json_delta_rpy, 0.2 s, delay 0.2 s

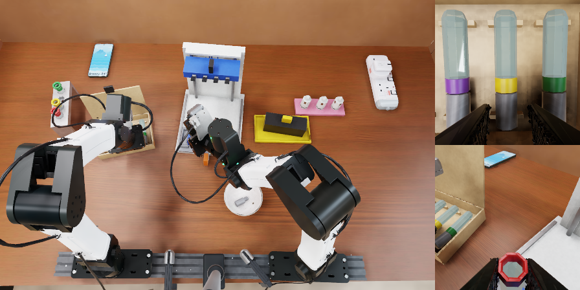R 368 63 118, 69 62 -36, 67 -75 -1, 17. L 351 250 31, 34 6 -94, 23 -97 1, 28. Camera -44 -21 886, 41 1 -91, 1 -100 0

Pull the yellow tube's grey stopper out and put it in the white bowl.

{"right": {"position": {"x": 0.0, "y": -0.5, "z": -0.1}, "rotation": {"roll": 0.0, "pitch": -0.1, "yaw": -0.3}, "grip": 0.00}, "left": {"position": {"x": 0.7, "y": -2.8, "z": 1.6}, "rotation": {"roll": 0.0, "pitch": -0.3, "yaw": -0.3}}}
